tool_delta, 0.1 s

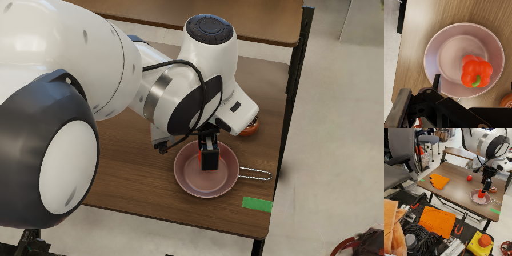R 26 898 499, -1 100 -1, -9 1 100, 88. Camera 987, 0 85 52, 100 0 0

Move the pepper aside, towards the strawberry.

R497503496499499503500
